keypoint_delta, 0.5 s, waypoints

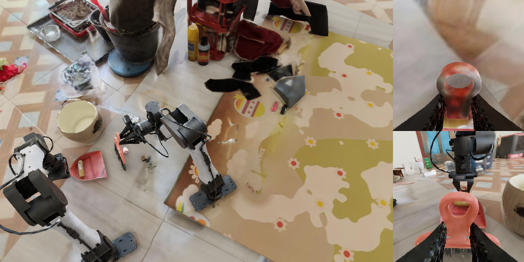R -313 888 443, -87 6 -49, -48 10 87, 28. L -553 977 327, 2 100 0, -42 1 91, 31. Camera 1027, 0 88 48, 100 0 0

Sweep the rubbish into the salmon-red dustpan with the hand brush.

R501493497483504530511499481 L500499500514500472488501528
